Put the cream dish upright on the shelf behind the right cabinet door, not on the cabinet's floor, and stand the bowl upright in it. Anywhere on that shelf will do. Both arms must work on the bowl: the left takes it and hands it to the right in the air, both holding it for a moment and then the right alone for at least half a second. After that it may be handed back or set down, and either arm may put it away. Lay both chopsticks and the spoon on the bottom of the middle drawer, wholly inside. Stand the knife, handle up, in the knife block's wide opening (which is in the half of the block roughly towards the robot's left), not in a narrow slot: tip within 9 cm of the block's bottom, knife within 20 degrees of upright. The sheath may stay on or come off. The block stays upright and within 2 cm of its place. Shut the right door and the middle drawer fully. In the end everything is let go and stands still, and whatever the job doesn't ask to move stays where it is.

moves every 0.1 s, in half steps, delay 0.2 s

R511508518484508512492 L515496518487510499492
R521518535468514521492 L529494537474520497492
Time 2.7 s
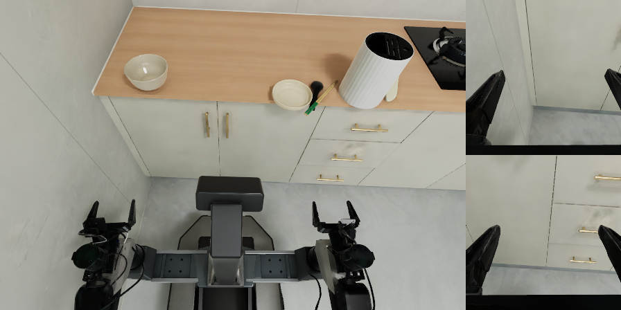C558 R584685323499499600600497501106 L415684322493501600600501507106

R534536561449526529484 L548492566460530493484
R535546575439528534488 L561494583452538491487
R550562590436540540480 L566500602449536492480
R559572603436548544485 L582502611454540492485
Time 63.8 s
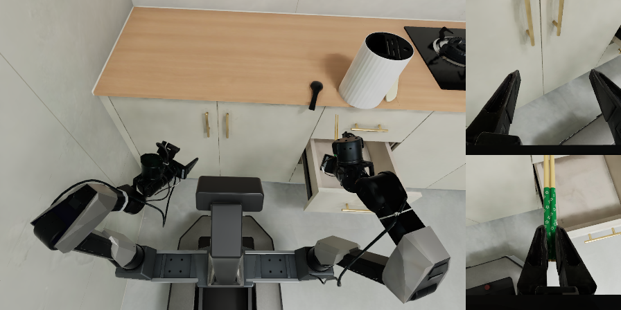C558 R587666349521570569595502469012 L467682366548534581586499449074

R592616545470532508490
R593616555470526508490
R595614563475520507490
R590616568479512509490
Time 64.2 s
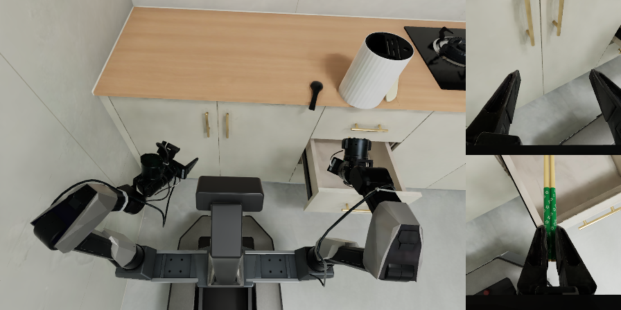C558 R602686354528581551587502450012 L467682366548534581586499449074

R587618573484504507490
R586618576488498505490
R582618579494492503490
R580618582498488503490
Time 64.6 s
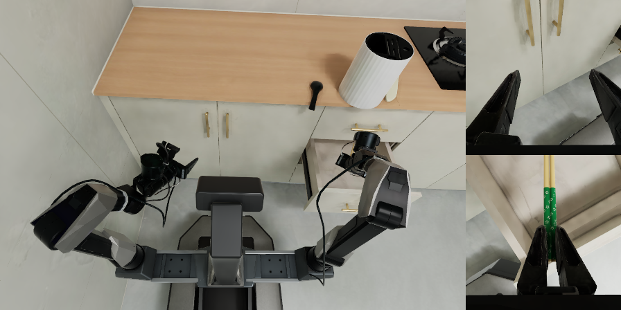C558 R619706368526587541584500446012 L467682366548534581586499449074

R577622578502486501490
R576626577503486499490
R563620563504488498490
R551612552504490498490
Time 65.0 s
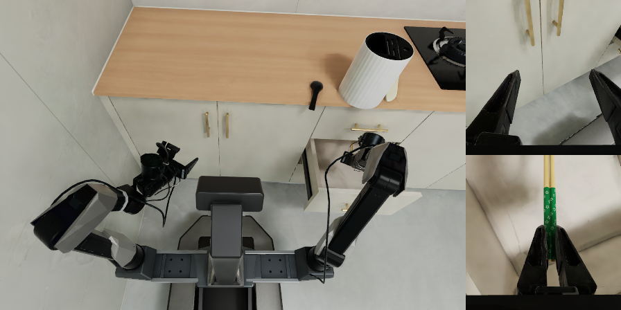C558 R634726385522586545590501456012 L467682366548534581586499449074

R530596528503494499490
R519580515
R507570504
R502562501
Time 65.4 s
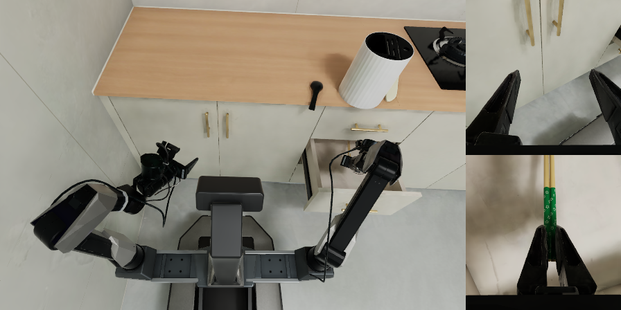C558 R642745394520585549592501462012 L467682366548534581586499449074

R498564496
R496568491
R494564487494498503490
R493558484494498503490
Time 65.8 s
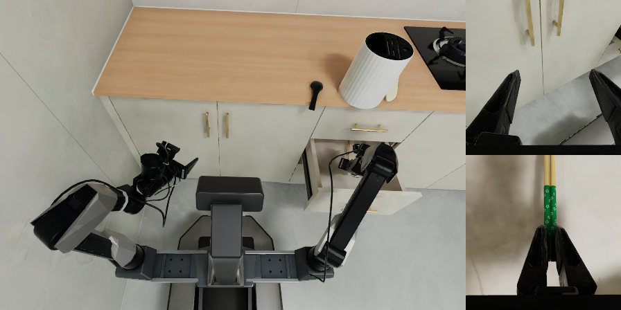C558 R644754396521582552592500462012 L467682366548534581586499449074

R495536488
R495518493
R497508494497500501520
R497506494497500501520
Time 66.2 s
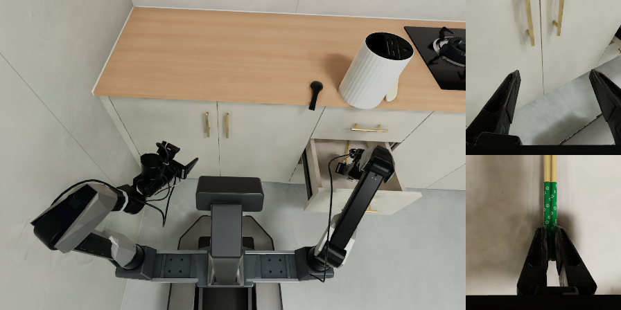C558 R643762395520584551593501463012 L467682366548534581586499449074

R498504496497500501515
hold
hold
hold
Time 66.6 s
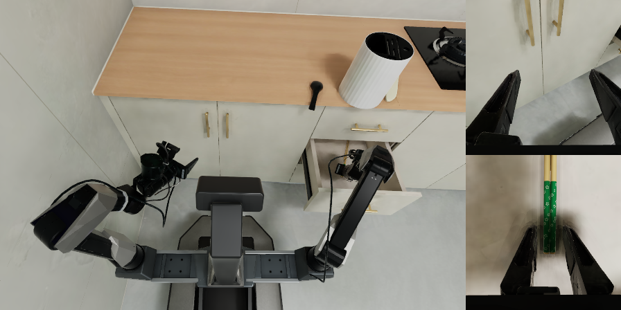C558 R643763394519585550593501463030 L467682366548534581586499449074

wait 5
R496488491
R493476484
R482452478
R473430478500502500500
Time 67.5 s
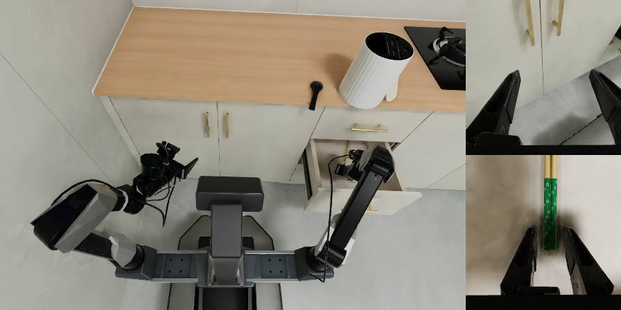C558 R642762393519585549593501463030 L467682366548534581586499449074

R457404478499502502509
R444386485500500504509
R435370488501498503506
R432362491
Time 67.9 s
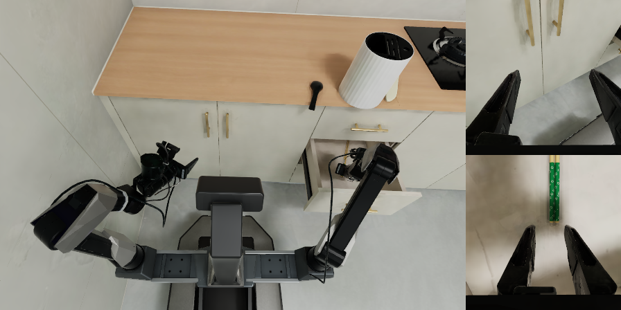C558 R636751387518587546592502461036 L467682366548534581586499449074

R426356492505496498500
R422356495505494498500
R423354498509494496500
R421352506512492495500
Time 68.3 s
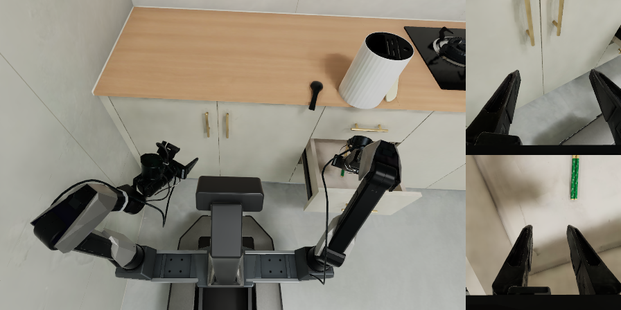C558 R622728384515589544592503462039 L467682366548534581586499449074

R419356505513490494500
R420358507514490492500
R420362507516490493500
R422364508517490494500
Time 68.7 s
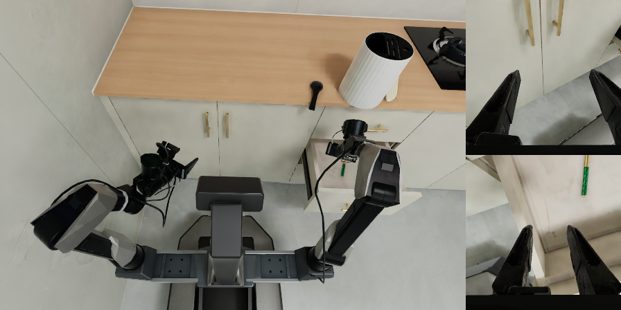C558 R606700383517586548594500467039 L467682366548534581586499449074

R422366508519490495500
R421368510519490495500
R419370516522492494500
R420372519524492495500
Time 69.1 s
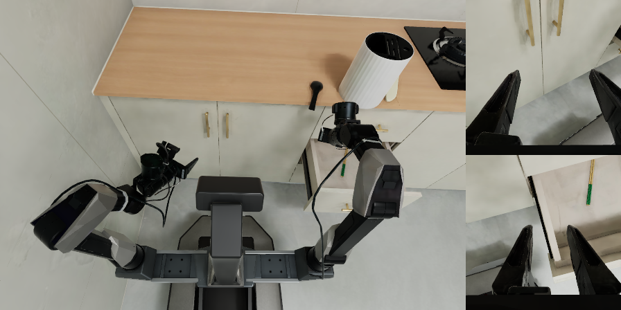C558 R592676384518581556596499472039 L467682366548534581586499449074

R424386528523494497500
R430398538523498497500
R442426545520500497500
R454446545516502500500
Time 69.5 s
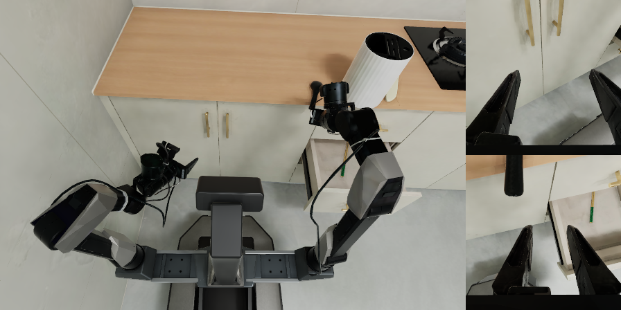C558 R580655387519571567596499473039 L467682366548534581586499449074

R474476529509502500500
R486496517
R495504504
R497502501
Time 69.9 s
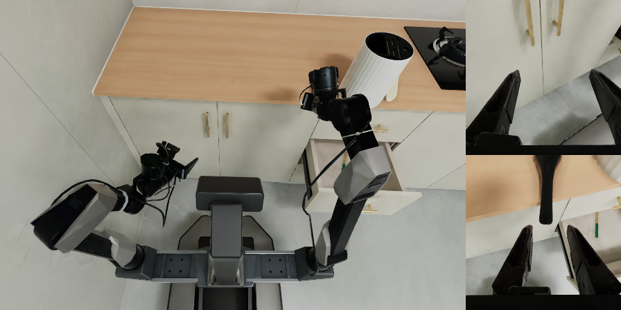C558 R573645393521564574596501472039 L467682366548534581586499449074

R497502501
R496502502
hold
hold
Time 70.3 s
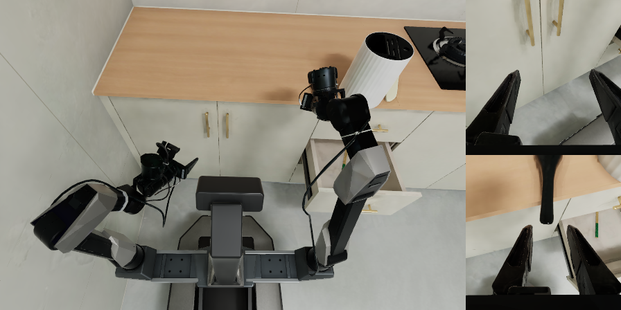C558 R573645393521564574596501472039 L467682366548534581586499449074

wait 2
R504510514
R508520526497500501500
R515536538
R521544549494502499500
R519546548494502499495
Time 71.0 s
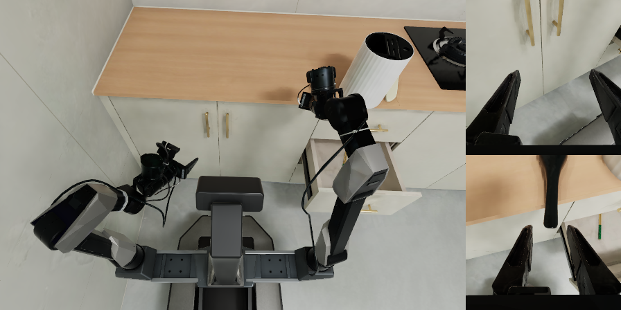C558 R573647396520564574596502473039 L467682366548534581586499449074

R518544545496500500495
R515538534
R516534525
R511526518
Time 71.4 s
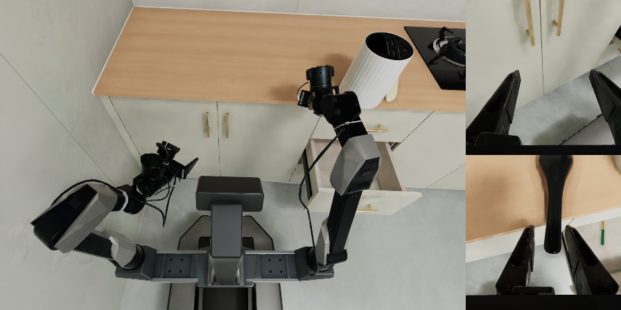C558 R575654405520566573596501473035 L467682366548534581586499449074

R509520512
R506512506
R505506503
R504504500
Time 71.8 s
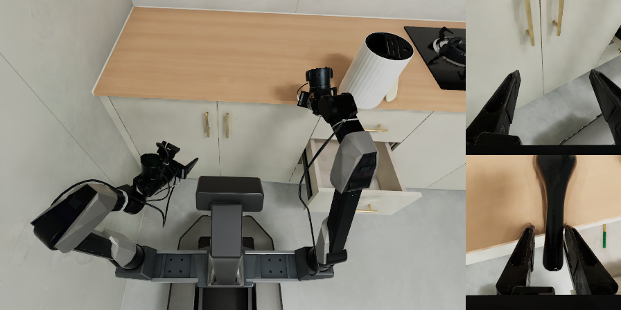C558 R576658408520565573596502472035 L467682366548534581586499449074

R504504500
R504504500497500501465
R504506500497500501465
R502506501497500501479
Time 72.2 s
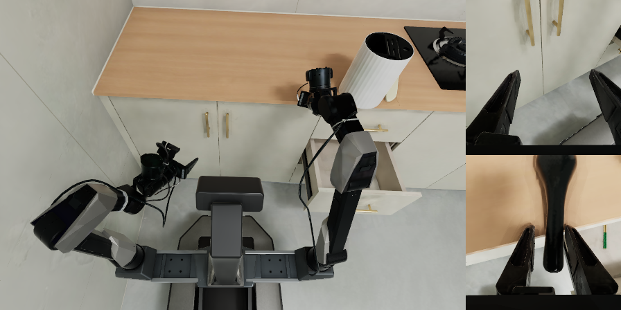C558 R576658408520566573596501472028 L467682366548534581586499449074

R502504501498500499479
R502504501498500499479
R501504498
R501504498
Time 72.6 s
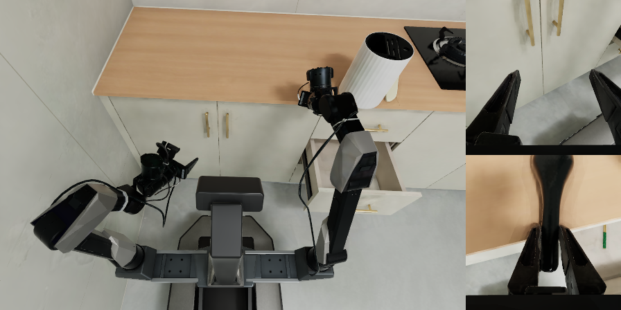C558 R577658409520566573596502472022 L467682366548534581586499449074

R501504498
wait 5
R500494496
R498484492
R498470483
R497458480503498502490
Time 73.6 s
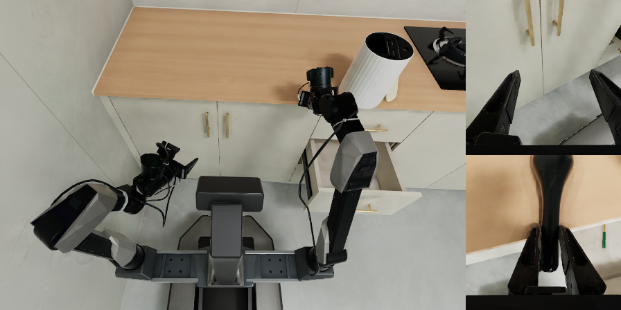C558 R577658408520567572596501472022 L467682366548534581586499449074

R506450453507492504490
R516442431509488505490
R540448389509486505490
R554456369509486508490
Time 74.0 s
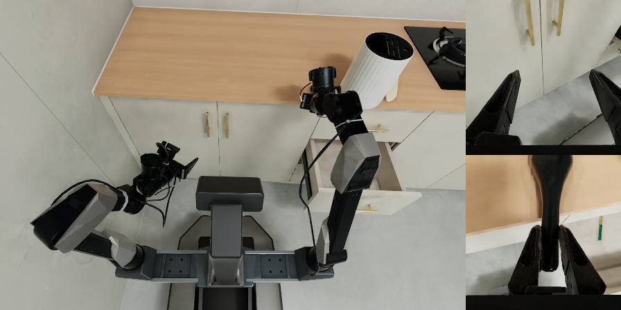C558 R577657402517571569597499476022 L467682366548534581586499449074

R565496369505490507490
R566524383503494506490
R566570416497500505490
R561598445491504504490
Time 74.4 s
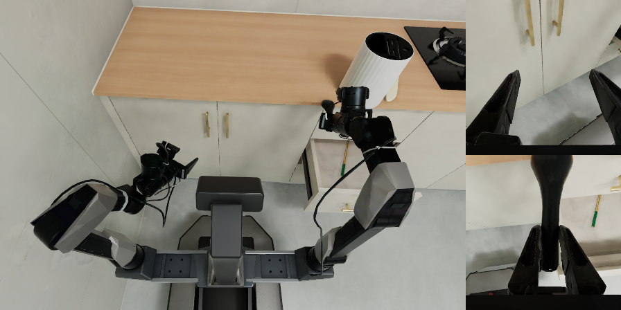C558 R587658380507573568599503487022 L467682366548534581586499449074

R556618479486504504490
R552626502485502505490
R550632521485500505490
R547640531484498505490
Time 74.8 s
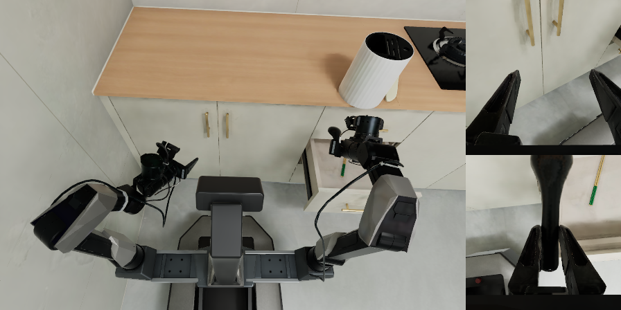C558 R598680371504579561599505486022 L467682366548534581586499449074

R542640540486490504490
R541640546490486506490
R538636554495482504490
R537634560499476502490
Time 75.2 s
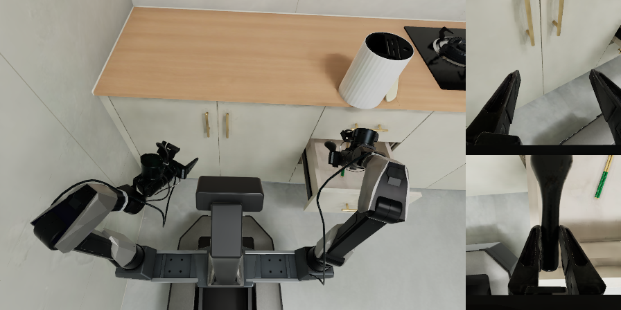C558 R606706376498585552599507491022 L467682366548534581586499449074

R534634565506470501490
R535634568512466500490
R534630570517466498490
R533626572521464496490
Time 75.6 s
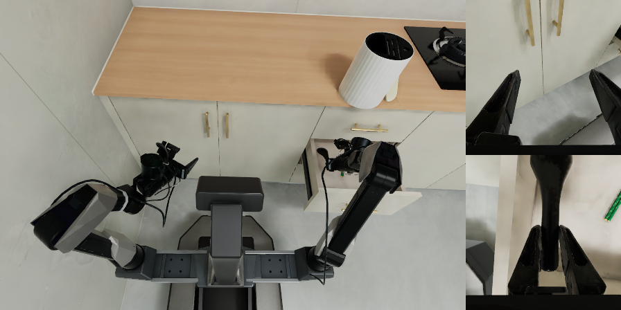C558 R612732386487585552599508512022 L467682366548534581586499449074

R526612559521470496490
R522600547519478495490
R514570528512488495490
R510544522508496498490
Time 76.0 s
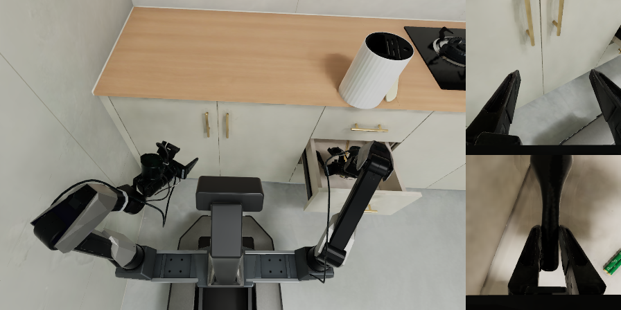C558 R616755396475579557594504535022 L467682366548534581586499449074

R508514518506498497490
R508502514505500496490
R506494513505500496520
R508492514505500496520
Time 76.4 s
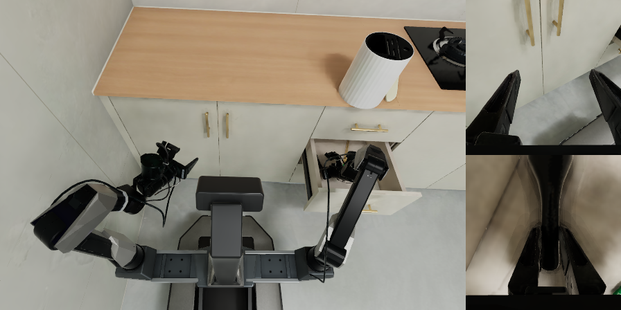C558 R617763398473576559592503539022 L467682366548534581586499449074

R507490516505500496517
R507488516505500496500
R506490513
R504492509
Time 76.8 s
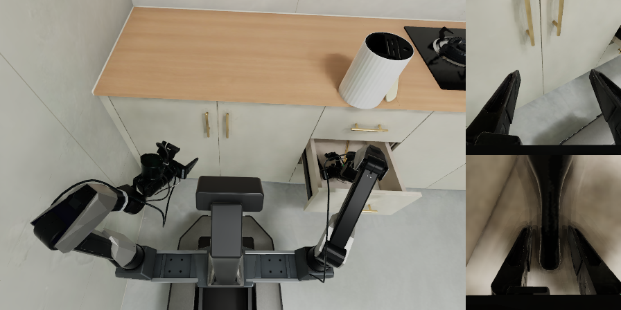C558 R617764398474577558592502538040 L467682366548534581586499449074

R502494505
R501496503
R501496503
R501498503
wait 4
R505488491
R507476483
R508454470498502499491
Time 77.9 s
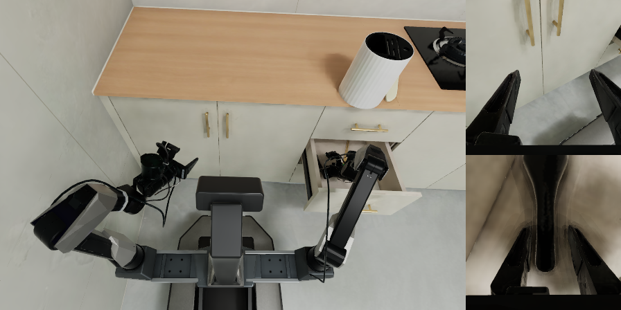C558 R618763399475576559592501538041 L467682366548534581586499449074

R511442456495506502491
R510424446493510501476
R510414439492514498481
R504402429490516497482
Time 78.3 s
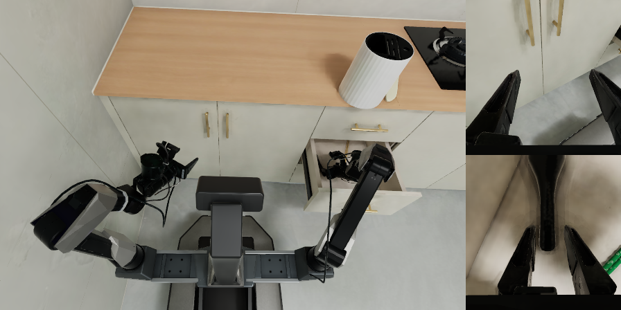C558 R619755394476578558593502537029 L467682366548534581586499449074

R502394423490518497491
R503386414494522494491
R502382407498526492500
R498388393501530489500
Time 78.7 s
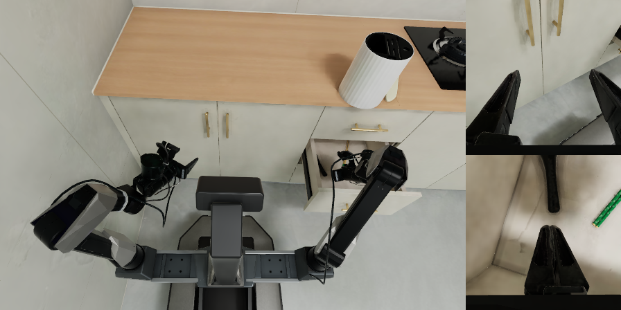C558 R620736378485583554597502524000 L467682366548534581586499449074

R496394385502532488500
R490428377503536490500
R485456376504538493500
R475508394500534500500
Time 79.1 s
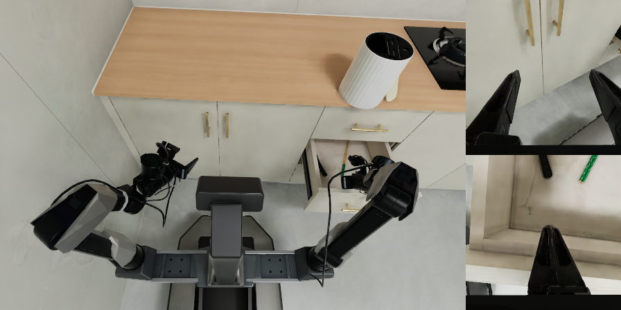C558 R620718357503584554600496502000 L467682366548534581586499449074

R473542418500530504500
R472564452498520508500
R474570474496512511500
R481548489494504510500
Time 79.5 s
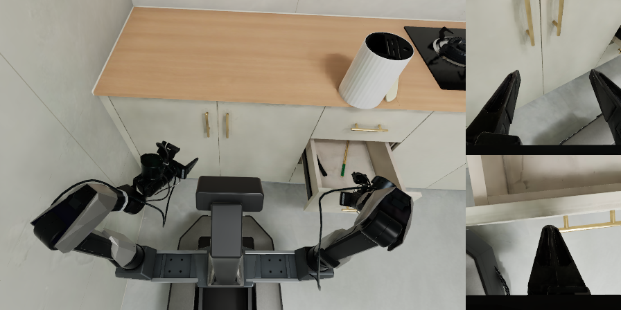C558 R617722341514583554598496481000 L467682366548534581586499449074

R484528488493500508500
R491508495
R493506496
R495504497
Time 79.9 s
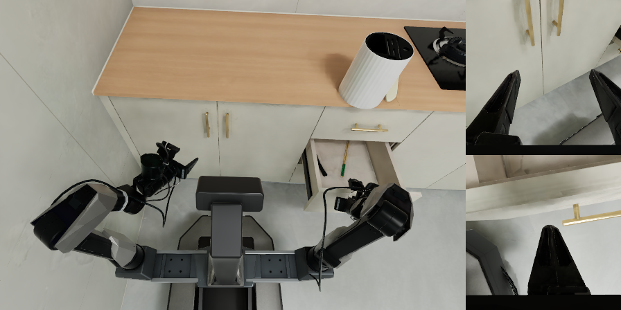C558 R615728340512584552598499479000 L467682366548534581586499449074

R495504497
R497504498
R497502498
R497502498
hold
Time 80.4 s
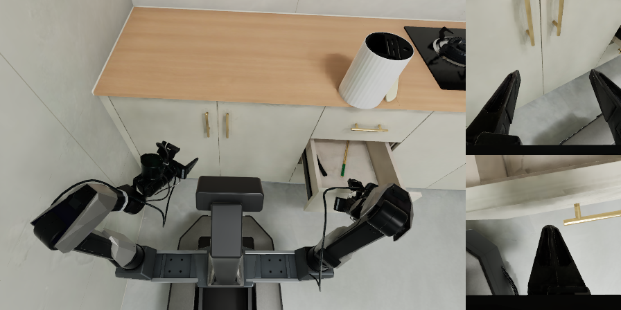C558 R615728340512584552598500479000 L467682366548534581586499449074

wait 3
R501500510
R502500522
R502500533
R504498541503498499500
R504498550508498498500
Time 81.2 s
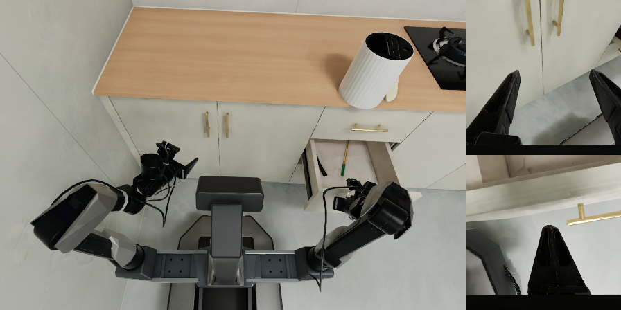C558 R614729342511585551598501478000 L467682366548534581586499449074

R503500555511500497500
R502498577518498496500
R505492597526496494500
R506492611527494492500
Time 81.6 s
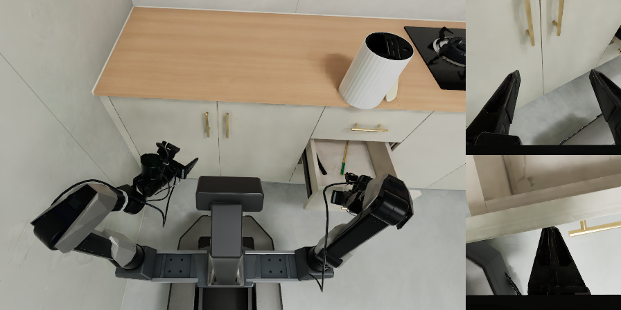C558 R614730349513584553597500476000 L467682366548534581586499449074

R505494618529494493500
R506494623529496493500
R505492625529496493500
R504492622529496493500
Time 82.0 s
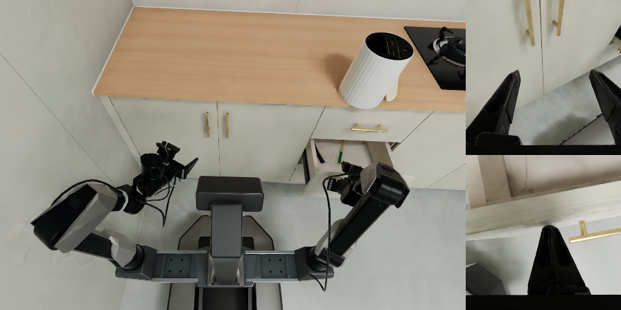C558 R615730366515575565597501477000 L467682366548534581586499449074

R506492619530498492500
R504494610527498492500
R502494605526498494500
R504494590524498495500
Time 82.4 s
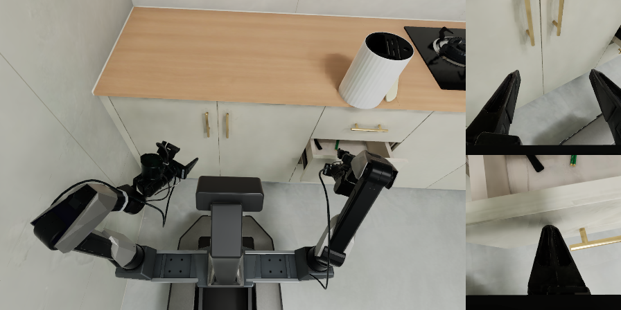C558 R616730387517563576598501478000 L467682366548534581586499449074

R503492580521498496500
R503492564516498495500
R502492554514498496500
R502492545511500497500
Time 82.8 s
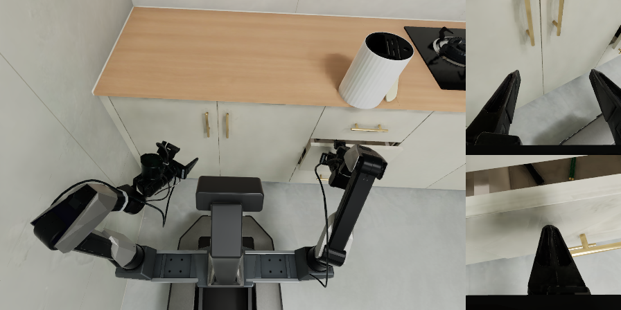C558 R616730402518553583598501479000 L467682366548534581586499449074

R501492539511500497500
R502490533511500497500
R502490529508498498500
R501488519505498498500
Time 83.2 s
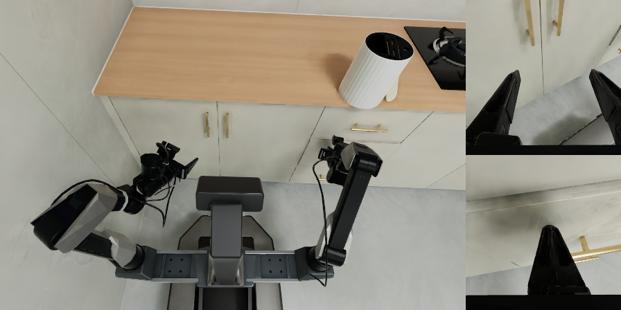C558 R616730409518548586598501479000 L467682366548534581586499449074

R502488513
R501490510
R501490510
R501490510
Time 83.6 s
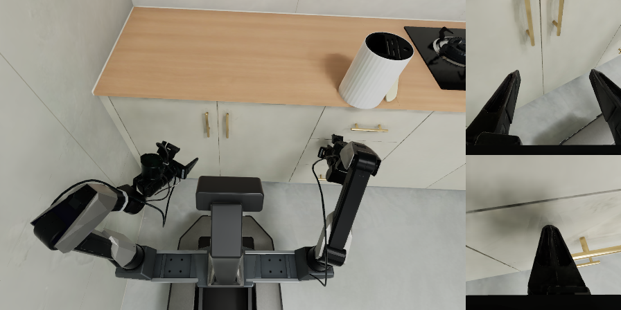C558 R616730410518547586598501479000 L467682366548534581586499449074

R501490510
R501490510
R501490510
R498482495505500498514
R495474481505500498505
R495466468503498499507
R497464461
R506460469500498500526
R514462476498498499522
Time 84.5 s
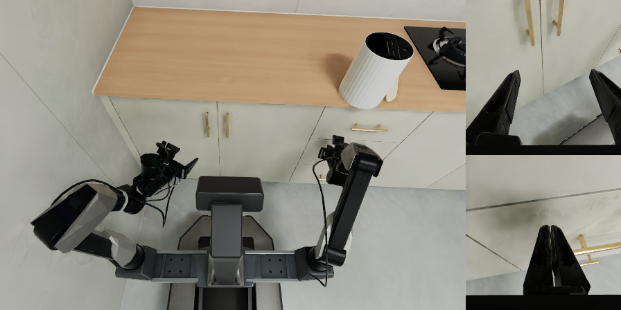C558 R615726407518545587598501480007 L467682366548534581586499449074

R524456479498498499533
R528448479498498499522
R539422476501498498520
R550398473504496498510
